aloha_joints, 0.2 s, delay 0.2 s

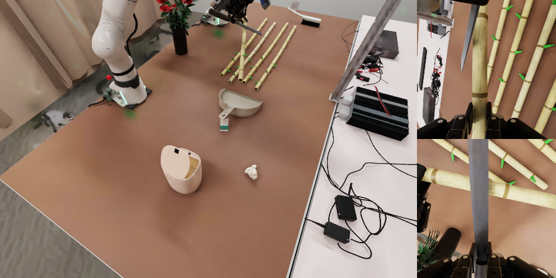R joints 35 35 18 -67 8 77 16, 353 -29 291, -47 -11 -87, 54 -82 -18, 17. L joints -35 1 -31 -132 61 127 -32, 368 100 237, 70 13 -70, -66 -23 -71, 20. Camera 817 -1084 770, -32 52 -79, 87 49 -3
[-0.610, 0.017, -0.534, -2.308, 1.071, 2.221, -0.567, 0.23, 0.604, 0.614, 0.313, -1.170, 0.144, 1.341, 0.279, 0.19]

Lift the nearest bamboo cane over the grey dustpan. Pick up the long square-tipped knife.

[-0.611, 0.017, -0.534, -2.305, 1.071, 2.221, -0.567, 0.00, 0.615, 0.672, 0.322, -1.096, 0.175, 1.337, 0.306, 0.00]
